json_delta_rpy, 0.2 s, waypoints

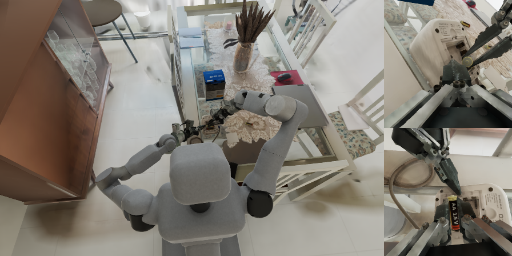R 521 -117 68, 1 60 -80, 99 12 11, 14. L 531 -95 54, 53 -76 -36, -60 -65 47, 0. Camera -155 23 1143, 53 -3 -85, -9 -100 -3

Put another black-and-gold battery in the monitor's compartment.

{"right": {"position": {"x": 2.8, "y": -3.4, "z": -9.4}, "rotation": {"roll": 0.0, "pitch": 0.0, "yaw": 0.2}, "grip": 0.08}, "left": {"position": {"x": 0.9, "y": 3.2, "z": -7.9}, "rotation": {"roll": 0.3, "pitch": 0.4, "yaw": -0.3}}}
